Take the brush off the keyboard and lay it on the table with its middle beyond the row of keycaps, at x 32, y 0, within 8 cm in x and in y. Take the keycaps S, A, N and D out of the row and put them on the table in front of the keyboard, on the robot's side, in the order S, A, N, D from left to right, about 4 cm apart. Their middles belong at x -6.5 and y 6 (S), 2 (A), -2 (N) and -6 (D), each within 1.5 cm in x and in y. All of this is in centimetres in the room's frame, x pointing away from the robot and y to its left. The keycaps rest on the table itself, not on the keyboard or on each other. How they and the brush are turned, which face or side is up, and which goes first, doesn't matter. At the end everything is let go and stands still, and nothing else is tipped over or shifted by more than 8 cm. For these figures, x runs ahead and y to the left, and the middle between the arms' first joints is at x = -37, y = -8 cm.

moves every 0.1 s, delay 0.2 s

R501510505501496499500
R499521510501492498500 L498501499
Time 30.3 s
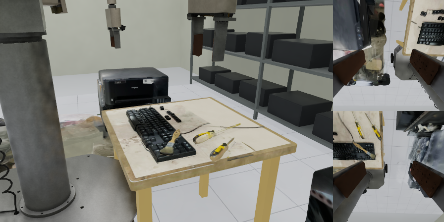C521 R522522398498600500538501408084 L435536572502600499539498408084

R499539517501486497490 L498501499
R499551524502480495490
R495557527503479496489
R492559528503479496491
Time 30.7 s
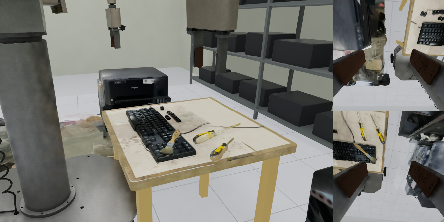C521 R525533404504600504552501414077 L435536572502600499539498408084

R485558530503480496489
R479556532504480497491
R472552534505477497489
R466548534506476497491
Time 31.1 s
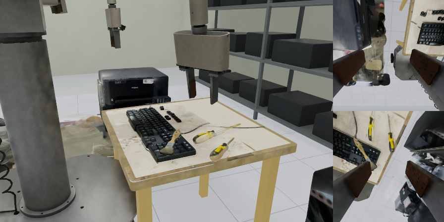C521 R523556418511599512575500434063 L435536572502600499539498408084

R460545533508476497490
R458543530508475497492
R465538514504485499500
R474533500501496501500
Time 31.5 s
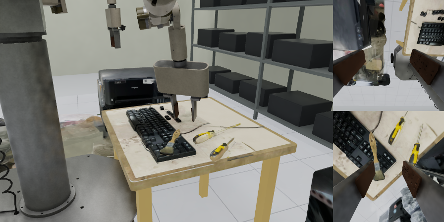C521 R511575433511596527594499465049 L435536572502600499539498408084

R484521497
R491511498
R496504499
R496502499
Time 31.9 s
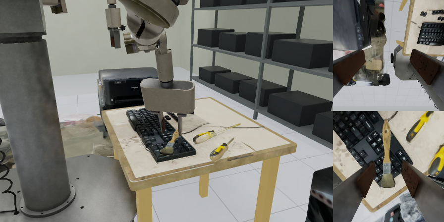C521 R503586434509595531596500473047 L435536572502600499539498408084

R496501500
R496501500
R496500500
R496500500
R498500500
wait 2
R498506502501501499500
R497511503503502499500
R496515502505501499500
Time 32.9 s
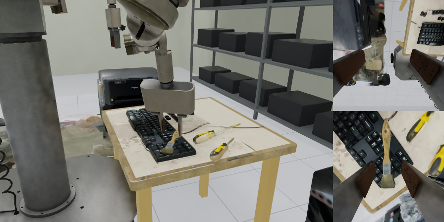C521 R503587434509595531596499473047 L435536572502600499539498408084

R498517500506500498500
R499518498506500499500
R499516497505500499500
R500511497
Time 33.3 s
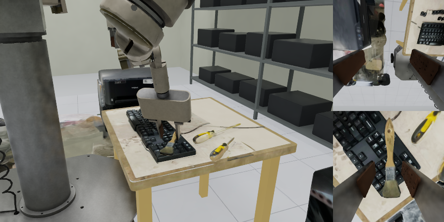C521 R501593436511592539596500473047 L435536572502600499539498408084

R499507498501500500500
R500503500501500500491
R500502499501500500491
R500500499500500500481
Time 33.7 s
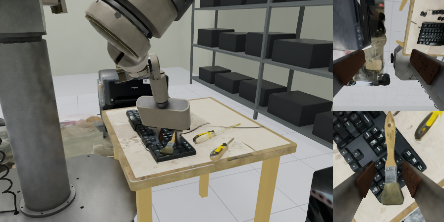C521 R501597436512590542596500473045 L435536572502600499539498408084

R500500499500500500481
R500500500500500500481
R500500500500500500483
R500500500500500500484
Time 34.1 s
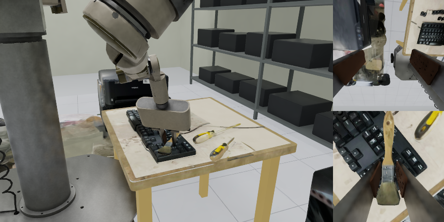C521 R501597436512590543596500473025 L435536572502600499539498408084

R500500500500500500491
R500500500500500500491
R501494501500500500491
R501488502
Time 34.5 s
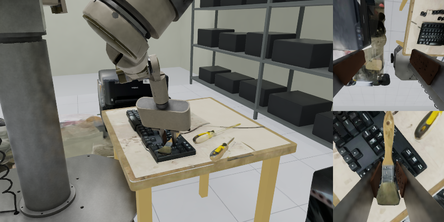C521 R501597436512590543596500473025 L435536572502600499539498408084

R506482508
R510479513
R507487509
R502496504
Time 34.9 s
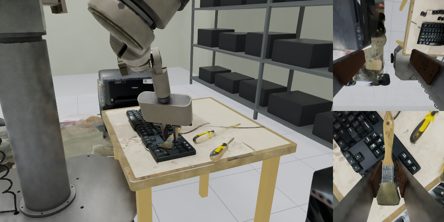C521 R503592437512590542596500472025 L435536572502600499539498408084

hold
hold
hold
hold
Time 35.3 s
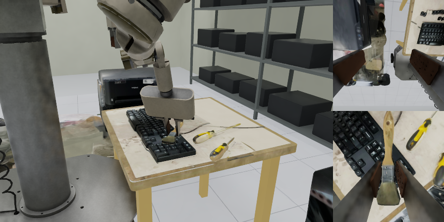C521 R504589439512590543596500472025 L435536572502600499539498408084

R505500510500502500490 L511506497498492500500
R509500521 L521512493496484501500
R515499540500503500490 L532520488494474501492
R521499554500505500490 L542526485492467501492
R522497562501505499490 L544530483491466502492
R522498563501505499490 L543531482491465502494
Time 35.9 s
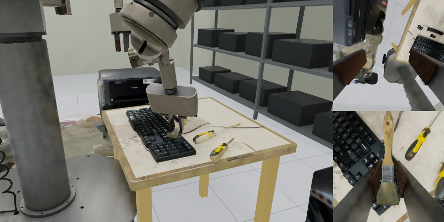C521 R509590450514590541595500468025 L446542569504600493566492425078

R522498563500505500490 L542532481492465503492
R522498563500506500490 L542533480492465505494
R522497564501506500490 L542536477491466506492
R521497563501505500490 L540538476491466506493
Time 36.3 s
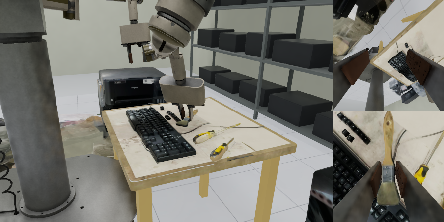C521 R519590475518590540591500459025 L465555562507598483595488472068

R522498563500505500490 L538539475491465506492
R521498563500505500490 L537539475491466506494
R517506555500504500490 L527536479495479504500
R514515547500504500490 L517532482498492502500
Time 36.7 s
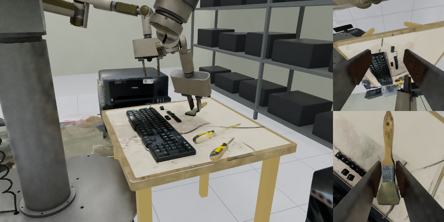C521 R530590501521590538587500451025 L482571553511596474596496527057

R507525529 L507520490
R500530514 L501510497
R497522505 L500503499
R497510501
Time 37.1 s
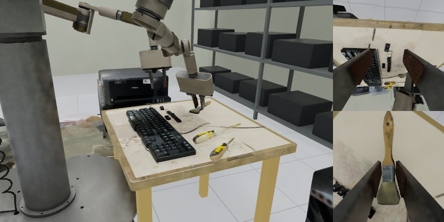C521 R536597517524590538585500448025 L489581547512595472592500540056

R499503501500499500522
R500502500500500500522
R500501500500500500508
hold
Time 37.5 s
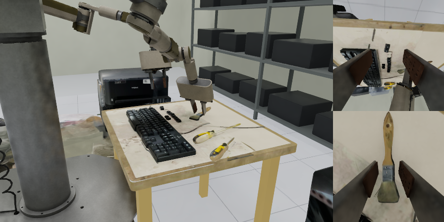C521 R535602517523590537585500448042 L489582547512595472592500540056

hold
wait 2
R498490499 L502506495496504498489
R497480497 L503511488491508497489
R496468486500502501500 L504520482485512496477
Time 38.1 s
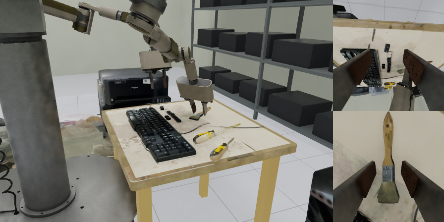C521 R535602517523590537585500448046 L489582547513595471592500539053

R495459475499503501500 L506527476481516495480
R495463461496505502500 L504529483488509498493
R495470451493508505500 L502526489497501500500
R494472448493509505500 L501516495
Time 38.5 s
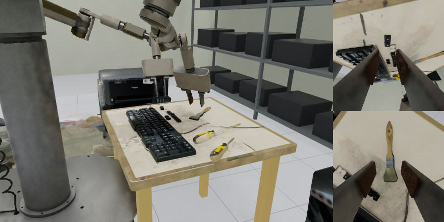C521 R531588510522591535583501445046 L492591540511586450598499521028

R494472448494510505500 L500508498
R494474450494509505500 L500503500
R494475453494508505500
R496482466495506503500
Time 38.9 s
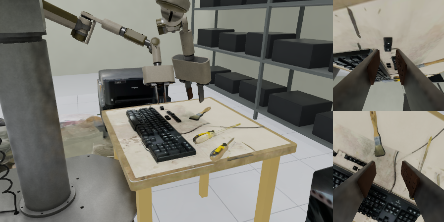C521 R527577488518596522575501434046 L492597537511585449598500520028

R499488477497504502500
R500494489
R502498497
hold
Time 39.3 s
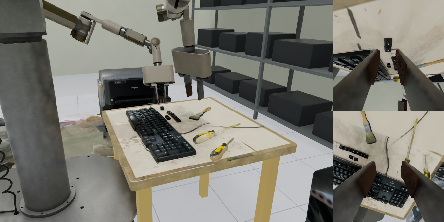C521 R525570476515598515570500428046 L492597538511585449598500520028

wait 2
L500505500
L500510501
L500510500
L500510500
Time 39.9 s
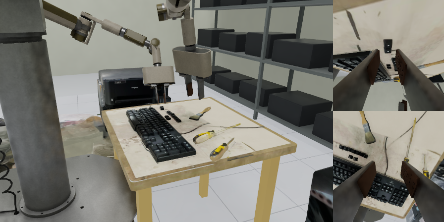C521 R525570475515598515569500428046 L492598538511585449598500520028

L500508500
L500505499
L500502499500500500495
L500501500500500500495
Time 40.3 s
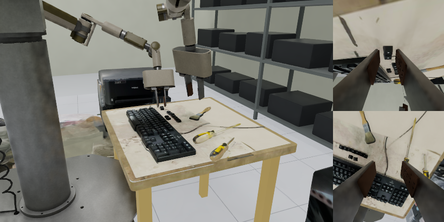C521 R526570475515598515569500428046 L492602538511585449598500520028

L500500500500500500492
L500500500500500500492
L500500500500500500492
L500500500500500500492
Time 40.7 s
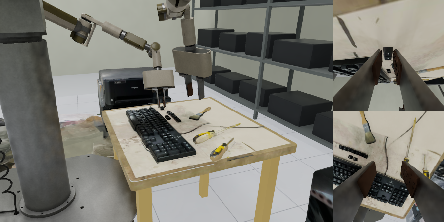C521 R526570475515598515569500428046 L492603538511585449598500520018

L500500500500500500493
L500500500500500500495
L500500500500500500495
L500493502500500500506
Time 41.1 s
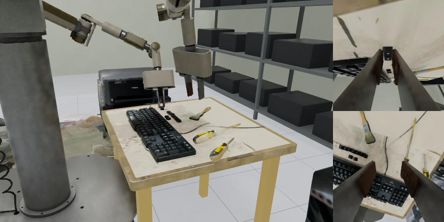C521 R526570475515598515569500428046 L492603538511585449598500520015

L499487503
L500478503
L500471502
L501481501
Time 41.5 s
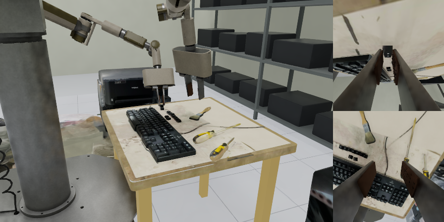C521 R526570475515598515569500428046 L492599538511585449598500520015

L501495501
hold
hold
L493500493
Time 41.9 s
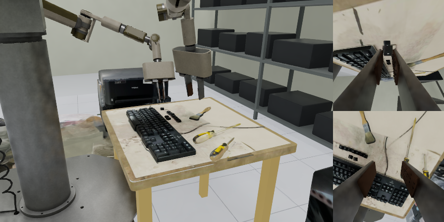C521 R526570475515598515569500428046 L492592538511585448598499520015

L486499486500498500500
L474499475500496500500
L464499467500495500500
L459499462500496500500
L458499461500495500500
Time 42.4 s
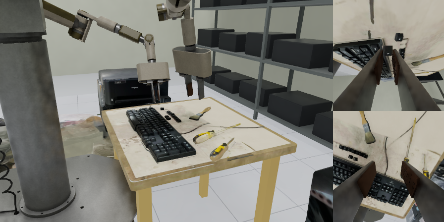C521 R526570475515598515569500428046 L484592530514585449597499525015

L457498460500495500500
L456498460500495500500
L458499460500495500500
L458499459500495500500
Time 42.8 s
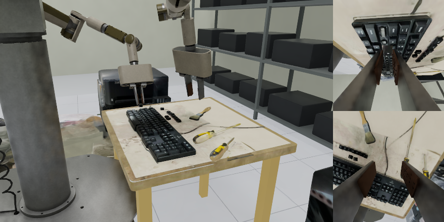C521 R526570475515598515569500428046 L467591513518585450594499533015

L466507467500497500500
L474516475500498500500
L485524486
L493527493
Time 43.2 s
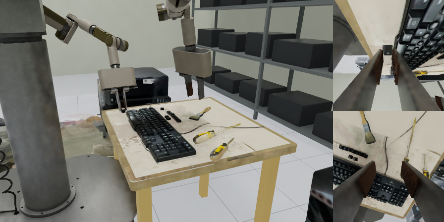C521 R526570475515598515569500428046 L452593498521585452592499539015

L497519498
L498510499
L500504499500501500514
L500501500500500500512
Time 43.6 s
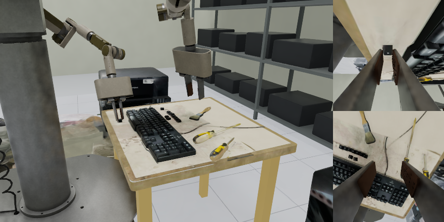C521 R526570475515598515569500428046 L449602495521585452591500540015

hold
hold
hold
hold
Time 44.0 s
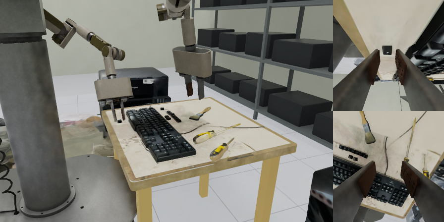C521 R526570475515598515569500428046 L449602495521585452592500540027

L500489500
L501478500
L509472507500501499500
L516470514500502499500
L531481526500504500500
L542493536500506500500
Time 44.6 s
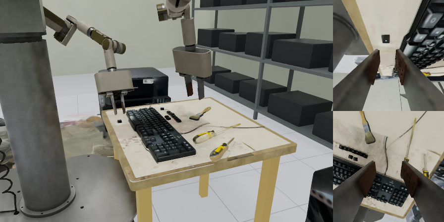C521 R526570475515598515569500428046 L451593496521585451592500539027

L548498540500505500500
L548499539500505500500
L548499540500506500500
L549498540499506500500
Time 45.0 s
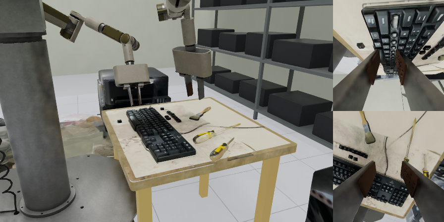C521 R526570475515598515569500428046 L468590512517585450595499531027

L546500537499505500500
L543503533500505500500
L528512521
L515520509
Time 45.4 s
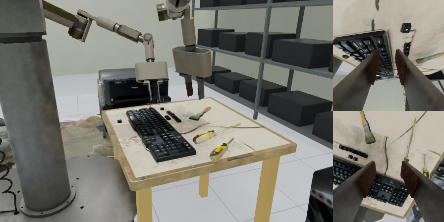C521 R526570475515598515569500428046 L487591529512585448598500522027

L505516503
L501508500
L500503499
hold
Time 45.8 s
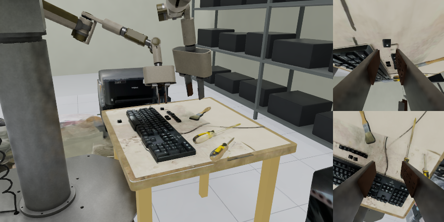C521 R526570475515598515569500428046 L493597534511585449598500520027

hold
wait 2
L500505499
L500509498
L500510498
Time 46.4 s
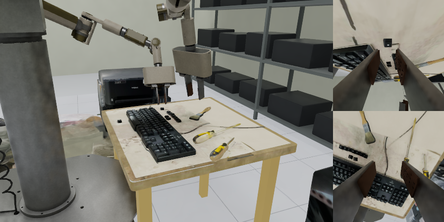C521 R526570475515598515569500428046 L493597533511585449598500520027

L500510499
L500508500
L500506500
L500503499500500500495
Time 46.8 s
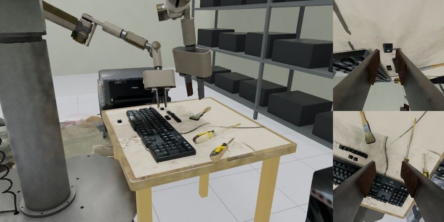C521 R526570475515598515569500428046 L493601533511585449598500520027

L500500500500500500495
L500500500500500500492
L500500500500500500492
L500500500500500500492
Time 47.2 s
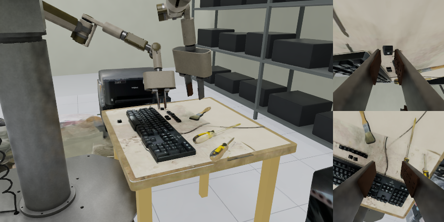C521 R526570475515598515569500428046 L493603533511585448598500520021

L500500500500500500492
L500500500500500500493
L500500500500500500495
L500500500500500500495
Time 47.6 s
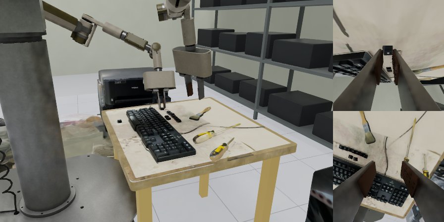C521 R526570475515598515569500428046 L493603533511585448598500520015

L500493502500500500506
L499487504
L500478503
L500471501
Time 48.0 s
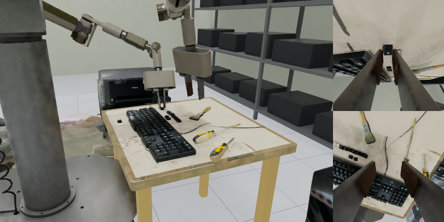C521 R526570475515598515569500428046 L493601533511585448598500520015

L501481501
L501495502
hold
hold
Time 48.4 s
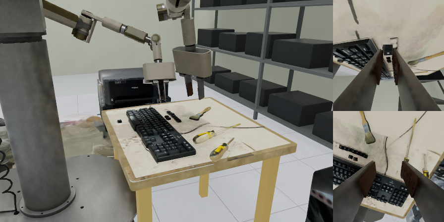C521 R526570475515598515569500428046 L493592533511585448598499520015

L494500490
L488499481500498500500
L477499466500496500500
L470499456500495500500
L466499450500496500500
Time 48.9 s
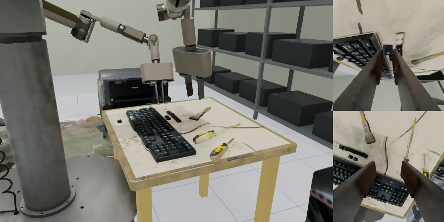C521 R526570475515598515569500428046 L489592527512585449597500523015

L465499449500495500500
L465499448500495500500
L465499448500496500500
L465498447500496499500
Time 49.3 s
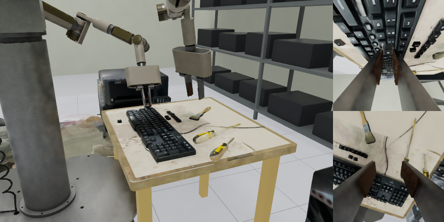C521 R526570475515598515569500428046 L476592506517585450595500531015

L465498446500496499500
L471506455500497500500
L477513463499498500500
L486522478
